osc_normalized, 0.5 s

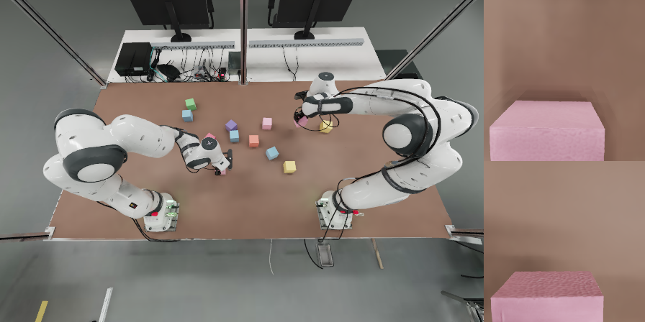R 518 -369 131, 1 0 -100, 26 -97 1, 54. L 218 175 37, -1 1 -100, -100 -2 1, 54. Camera -110 30 1031, 36 0 -93, -1 -100 0

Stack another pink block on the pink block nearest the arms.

[0.000, -0.001, 0.003, 0.000, 0.000, 0.000, 0.66, 0.000, 0.000, 0.000, 0.000, 0.000, 0.000, 0.68]
